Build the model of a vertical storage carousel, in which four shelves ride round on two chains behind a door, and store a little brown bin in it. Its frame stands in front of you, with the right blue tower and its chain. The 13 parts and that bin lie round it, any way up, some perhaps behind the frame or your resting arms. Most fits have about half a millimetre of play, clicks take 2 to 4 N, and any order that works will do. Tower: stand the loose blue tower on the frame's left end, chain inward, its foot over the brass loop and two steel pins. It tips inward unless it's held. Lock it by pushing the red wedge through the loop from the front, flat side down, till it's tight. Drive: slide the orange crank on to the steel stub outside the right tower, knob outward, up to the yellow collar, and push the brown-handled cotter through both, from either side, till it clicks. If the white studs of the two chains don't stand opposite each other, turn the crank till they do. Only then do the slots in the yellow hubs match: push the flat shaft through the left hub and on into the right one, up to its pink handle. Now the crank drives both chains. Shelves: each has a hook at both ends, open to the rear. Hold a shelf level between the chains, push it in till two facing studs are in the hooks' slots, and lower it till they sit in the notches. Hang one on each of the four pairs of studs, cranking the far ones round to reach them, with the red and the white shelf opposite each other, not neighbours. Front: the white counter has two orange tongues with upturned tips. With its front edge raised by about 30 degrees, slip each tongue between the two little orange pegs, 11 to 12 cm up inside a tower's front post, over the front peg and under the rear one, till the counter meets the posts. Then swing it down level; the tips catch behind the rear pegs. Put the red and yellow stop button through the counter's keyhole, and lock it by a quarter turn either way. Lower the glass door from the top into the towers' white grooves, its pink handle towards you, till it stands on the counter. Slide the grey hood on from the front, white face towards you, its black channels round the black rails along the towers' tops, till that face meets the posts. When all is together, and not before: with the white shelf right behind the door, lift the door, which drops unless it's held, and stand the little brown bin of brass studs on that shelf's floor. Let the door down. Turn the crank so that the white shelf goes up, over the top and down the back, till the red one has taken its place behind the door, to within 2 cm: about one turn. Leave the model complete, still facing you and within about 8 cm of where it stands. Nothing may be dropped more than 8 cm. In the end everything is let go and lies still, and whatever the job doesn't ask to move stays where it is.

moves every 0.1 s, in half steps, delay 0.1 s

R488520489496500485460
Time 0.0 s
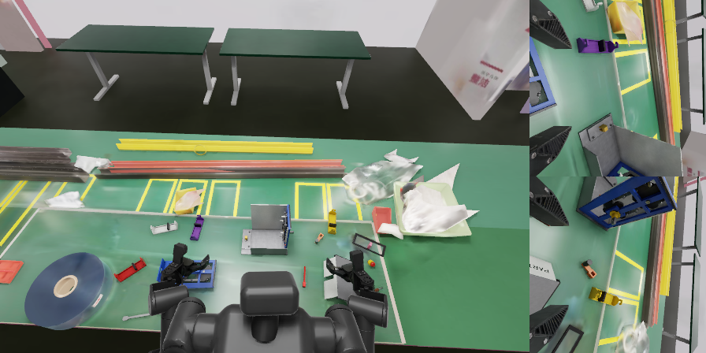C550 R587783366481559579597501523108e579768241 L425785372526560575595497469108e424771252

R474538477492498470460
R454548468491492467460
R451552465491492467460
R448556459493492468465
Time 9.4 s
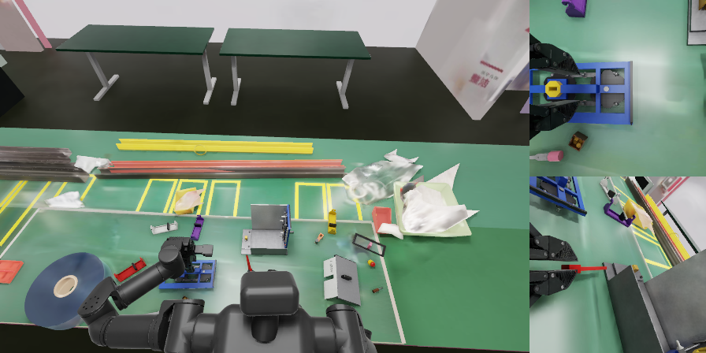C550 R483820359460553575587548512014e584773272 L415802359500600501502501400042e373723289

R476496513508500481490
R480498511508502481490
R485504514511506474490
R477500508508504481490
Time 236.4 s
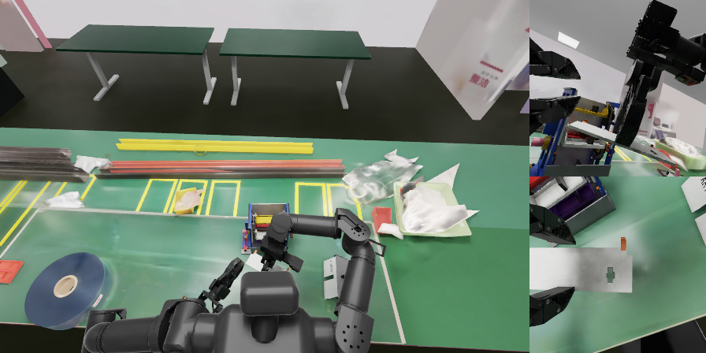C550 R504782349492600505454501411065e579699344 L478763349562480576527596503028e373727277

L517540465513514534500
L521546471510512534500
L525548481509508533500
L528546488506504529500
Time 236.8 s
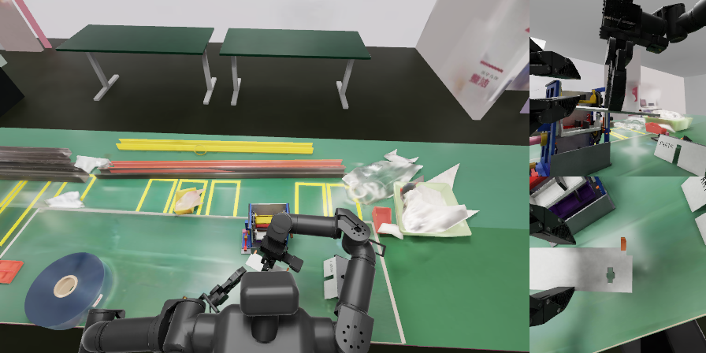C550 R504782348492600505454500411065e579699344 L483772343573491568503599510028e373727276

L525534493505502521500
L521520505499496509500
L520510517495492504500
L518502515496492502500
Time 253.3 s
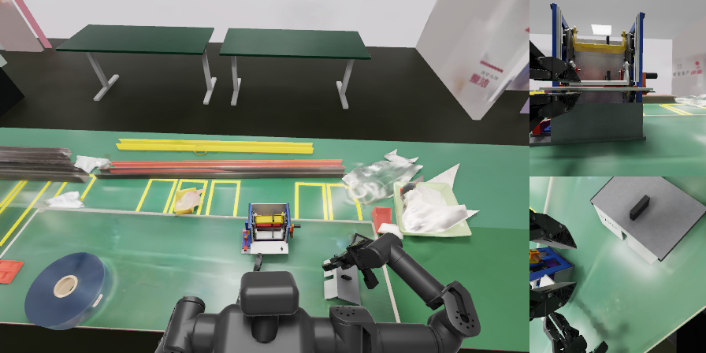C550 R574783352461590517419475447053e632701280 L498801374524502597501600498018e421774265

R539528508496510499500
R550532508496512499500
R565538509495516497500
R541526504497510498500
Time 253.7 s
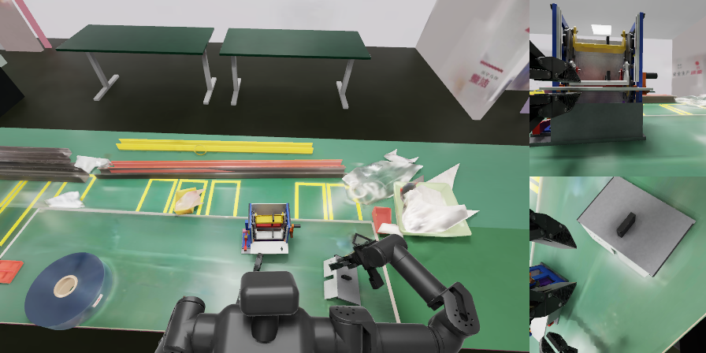C550 R584789355464591518415475454053e632701279 L498801374524502597501600498018e421774265

R541526504497510498500
R553530508498512499500
R565536509497516498500
R544526504497510498500
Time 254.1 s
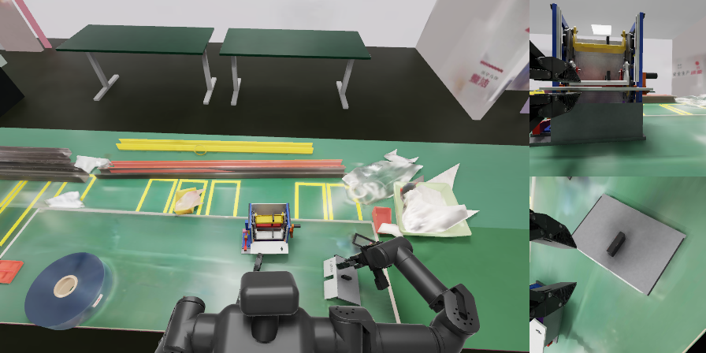C550 R595795356467592519411476462053e632701278 L498801374524502597501600498018e421774265

R541524504501510498500
R550528508504512498500
R568536504501514496500
R545524502500508497500
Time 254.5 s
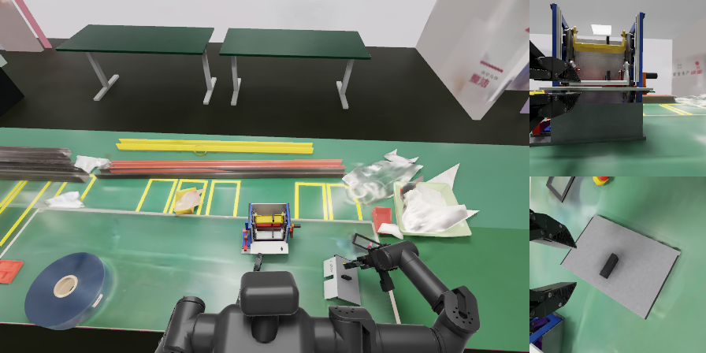C550 R605800359471593524408479468053e632700278 L498801374524502597501600498018e421774265

R545522502501508498500
R553526508506510499500
R568534504508512496500
R546524498504508498500
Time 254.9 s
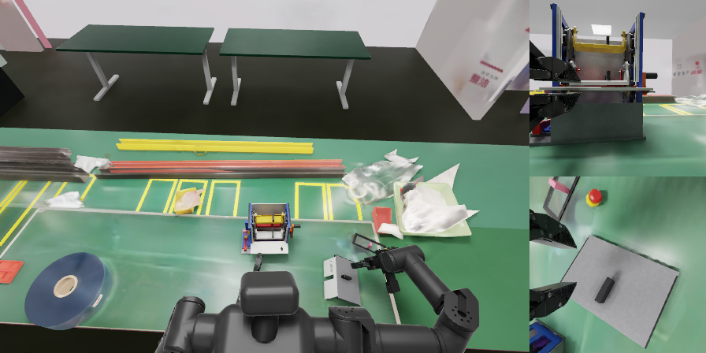C550 R616804361474592530405482473053e632700277 L498801374524502597501600498018e421774265

R547522496505506496500
R557522506511506495500
R572530499509508494500
R548522497505506496500
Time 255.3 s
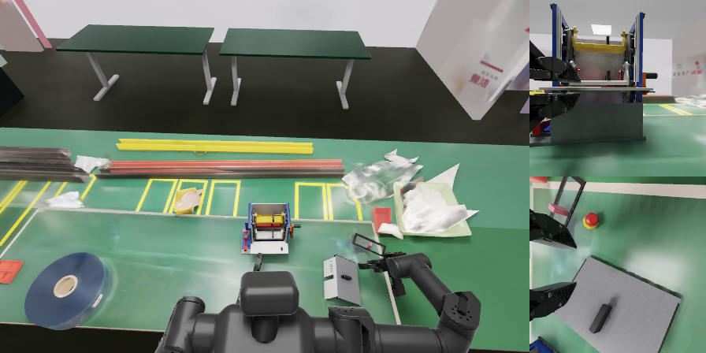C550 R625808362478591536404486476053e632699276 L498801374524502597501600498018e421774265

R547520496508502496500
R550516501515500496500
R555520492512502494500e498488499
R543518491508502496500
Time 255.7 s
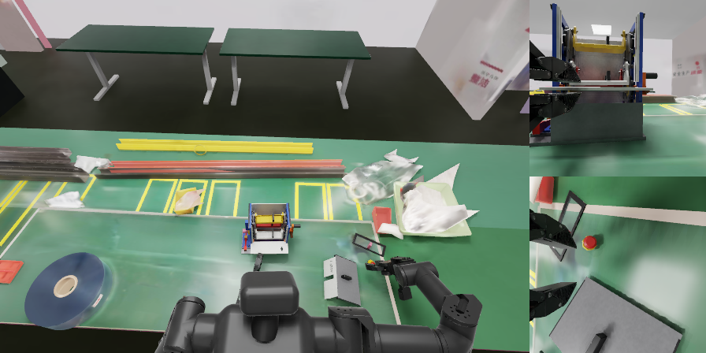C550 R635811363481588544403491476053e632698275 L498801374524502597501600498018e421774265

R533516491507502497500
R526512494510500497500
R522510493510498497500
R520508492508496499500
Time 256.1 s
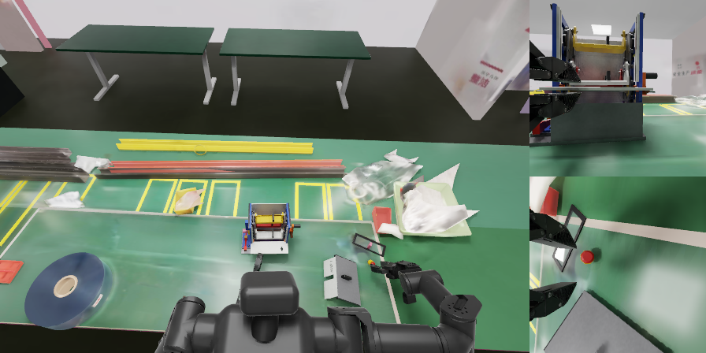C550 R642813363483585550403495476053e632698275 L498801374524502597501600498018e421774265

R517506493508496499500
R515506493507498497500
R512508494506498499500
R513506495506498499500
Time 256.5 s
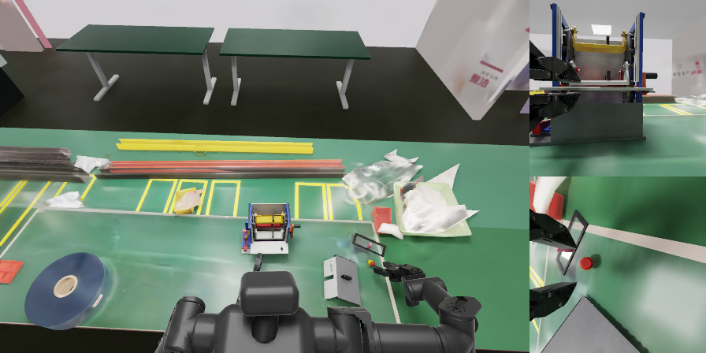C550 R645813363483582555404498474053e632698274 L498801374524502597501600498018e421774265

R512506496506498499500
R505506496
R501506496
R497504498
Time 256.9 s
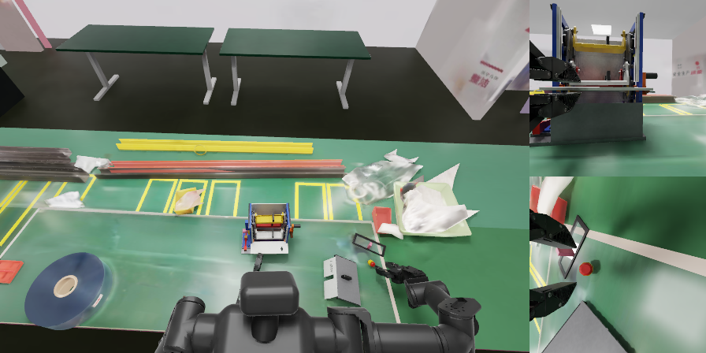C550 R647814362484580558404500473053e632699274 L498801374524502597501600498018e421774265

R497504498
R497504498
R497504498
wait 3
R495522514
R494540525
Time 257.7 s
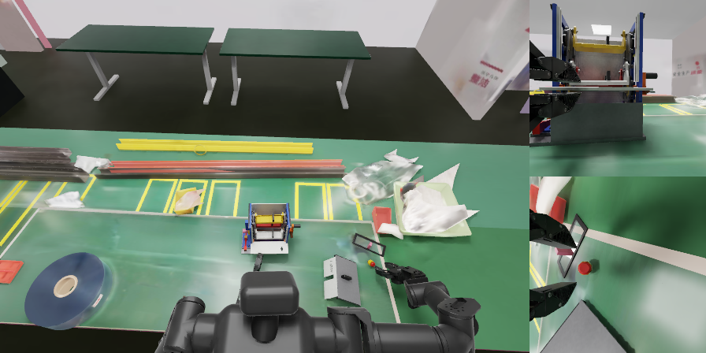C550 R647816362483580557404500472053e632701275 L498801374524502597501600498018e421774265

R491532523
R496522524502498501500
R498522523
R493524524
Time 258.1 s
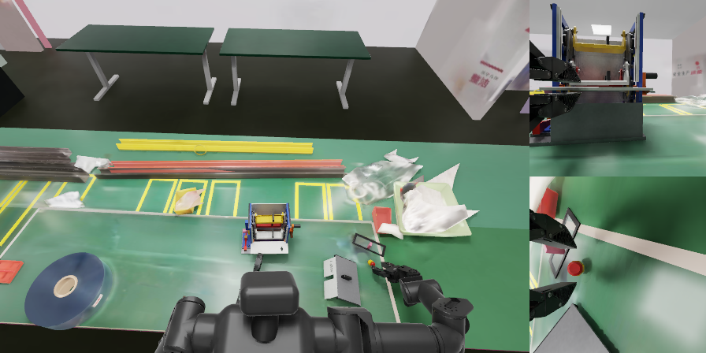C550 R645823366482580557404499471053e632708277 L498801374524502597501600498018e421774265

R495518521
R497512518
R497508515
R498508513
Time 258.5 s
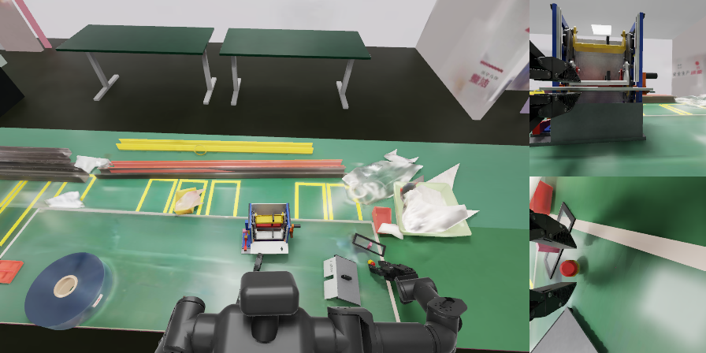C550 R645826369482580557404499471053e631713279 L498801374524502597501600498018e421774265

R499508512
R499504509
R498504510
R499506512
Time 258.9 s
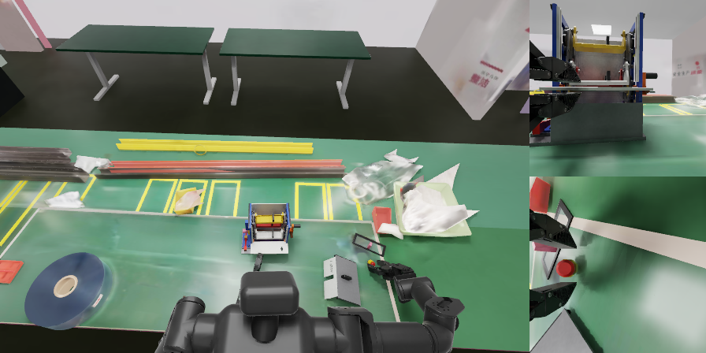C550 R644828370482580557404499471053e631715279 L498801374524502597501600498018e421774265

R499504509
R499498504
R502496504
R500496503
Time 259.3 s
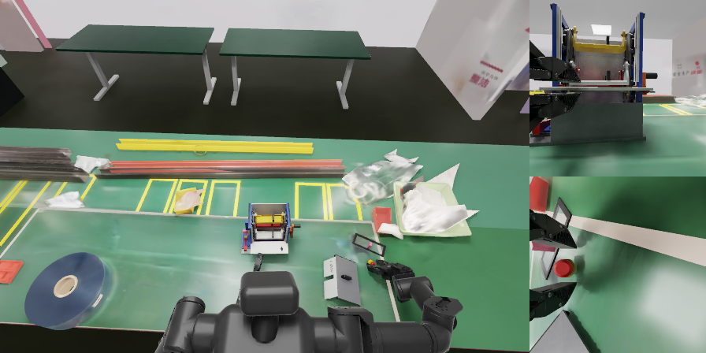C550 R644829371482580557404499471053e631717280 L498801374524502597501600498018e421774265

R502496504
R500498503
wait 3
R500498503
R501498506
R502498504
hold
R500502500500500500462
R500502500500500500462
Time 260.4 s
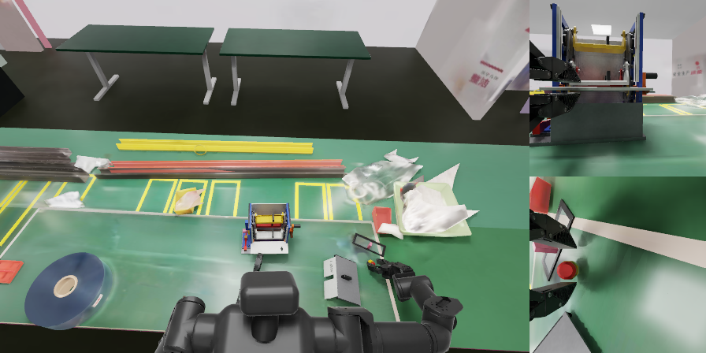C550 R644828372482580557404499472045e631717280 L498801374524502597501600498018e421774265

R498502499500500500470
R500500500500500500488
R500500500500500500488
R498500499500500500488
R498466499
R498430499
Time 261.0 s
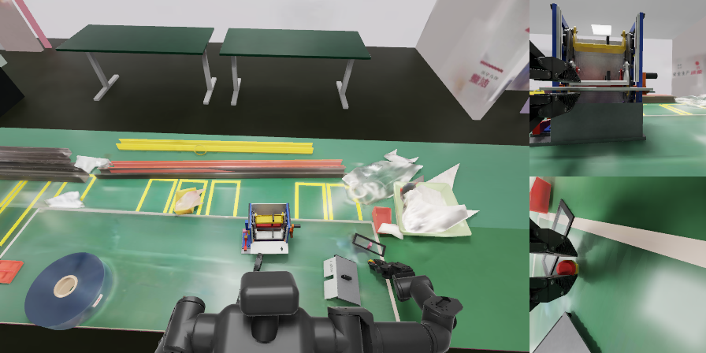C550 R643827372482580557404499471028e631715280 L498801374524502597501600498018e421774265

R478434507494498508490
R446456514489494519490
R434470517489494522490
R436470518491494520490
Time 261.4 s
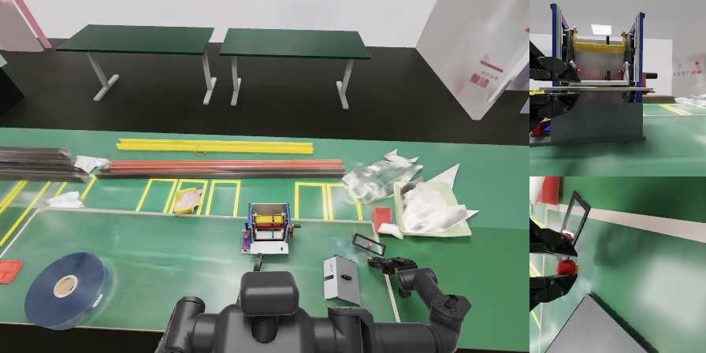C550 R636817372472582551406487469028e632710279 L498801374524502597501600498018e421774265

R431470518492494521490
R429470518495492521490
R449478513497494515490
R449478510496494512490
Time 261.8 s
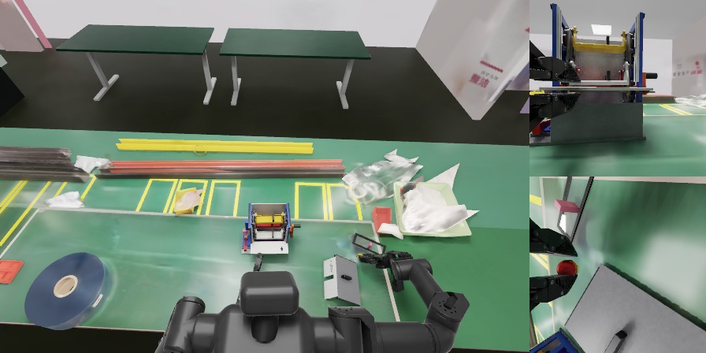C550 R623812374459580545410473466028e631711281 L498801374524502597501600498018e421774265

R437476510494494515490
R426470511495492518490
R447478509496494512490
R450478509498494510490
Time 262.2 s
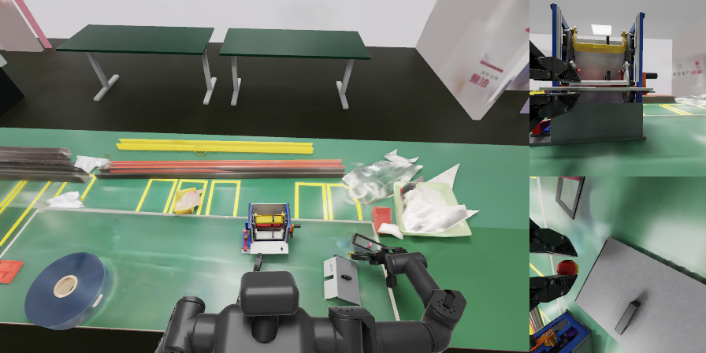C550 R612808375450577539414463464028e631713283 L498801374524502597501600498018e421774265

R437474507495492511490
R424470508495490514490
R445476508498492510490
R448480505497492508490
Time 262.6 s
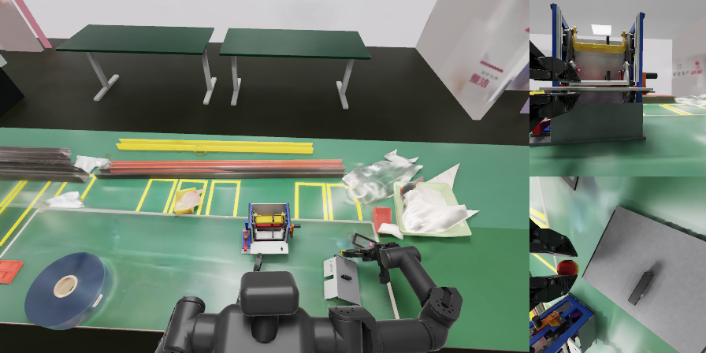C550 R600804376442574534420455461028e630715286 L498801374524502597501600498018e421774265

R436480504495490507490
R423476505494488508490
R448482505497492505490
R449484503497488500490
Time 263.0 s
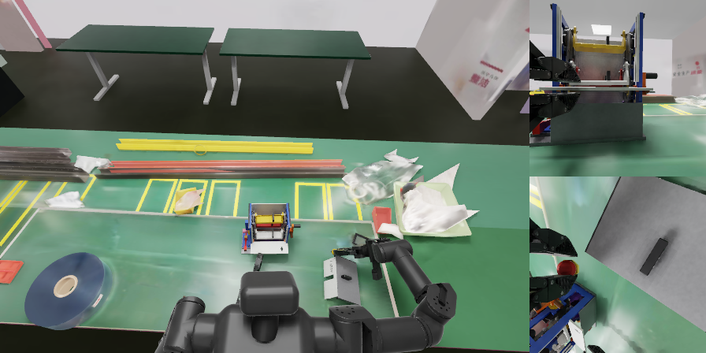C550 R588801376437573527424450457028e629717289 L498801374524502597501600498018e421774265

R437486500495486497490
R421482501495482497490
R444484503498488499490e488522521
R444486503501486496490e487522522
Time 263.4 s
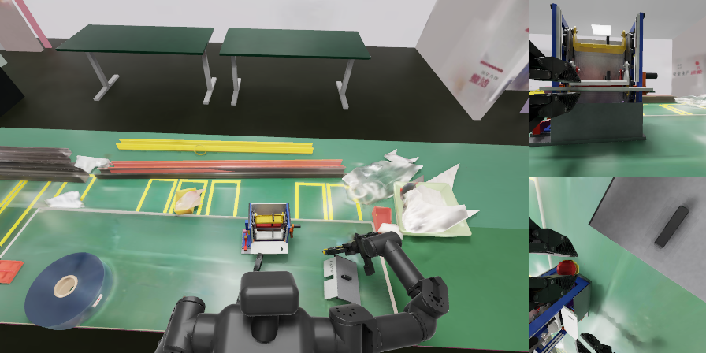C550 R576798376437575518428451452028e627720295 L498801374524502597501600498018e421774265

R436492494500480490490
R419486494500474490490
R451488500501484496490
R451490500503482492490
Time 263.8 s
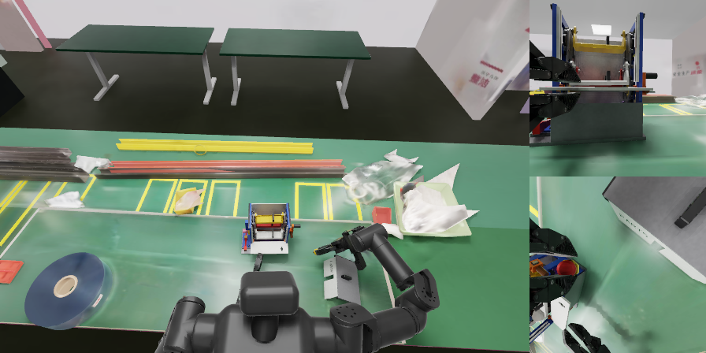C550 R564797374439579509432454443028e623724301 L498801374524502597501600498018e421774265

R443494494504476483490
R440488495505478489490
R448488498508476489490
R446492496510470482490
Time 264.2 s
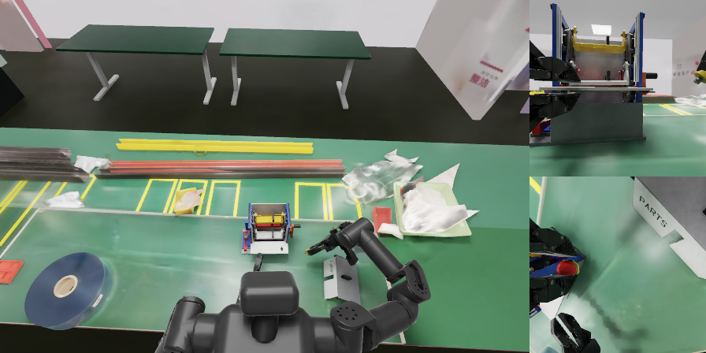C550 R556796374448585504436464432028e619725308 L498801374524502597501600498018e421774265

R430486492512464484490
R437486492512464484490
R444488493514464483490e475472546
R446488494514464483490e476468544
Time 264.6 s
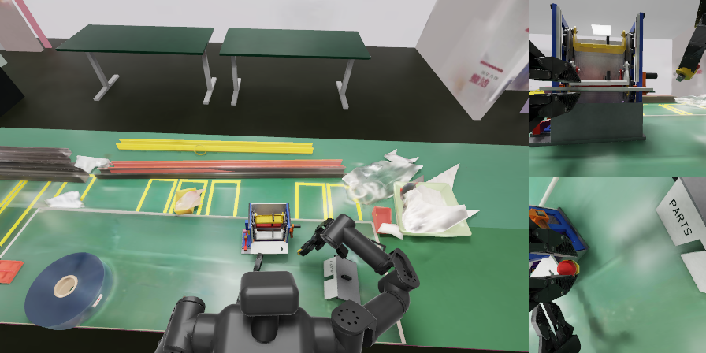C550 R543794372458591499452477415028e614724317 L498801374524502597501600498018e421774265

R455490495514466483490
R455490495514464483490
R459492493514464483490
R459492496515466482490
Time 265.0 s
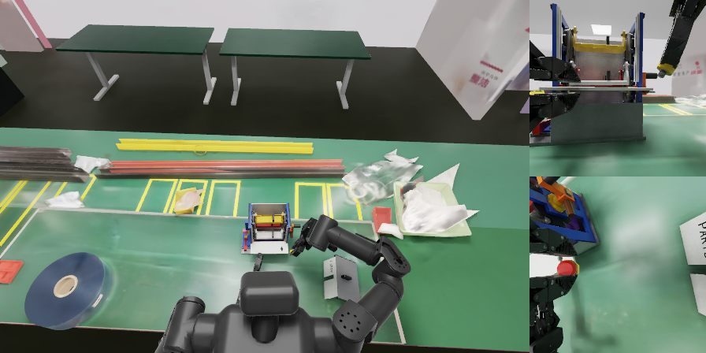C550 R534793372469595500473491404028e608718325 L498801374524502597501600498018e421774265

R461494497514466480490e459456547
R462494498512466479490e453448550
R469492505510468475490
R468492507508468474490
